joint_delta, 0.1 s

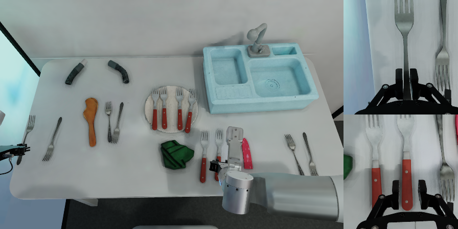R joints 90 48 -113 -131 134 -11 -76, 366 -150 75, 52 -6 -85, -12 -99 0, 24. L joints -69 94 86 -94 -87 40 -5, 410 527 70, 52 -2 -85, -3 -100 1, 9. Camera 145 8 851, 45 1 -89, 2 -100 0

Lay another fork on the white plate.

R496496496511497501510501 L500500500500500500500491
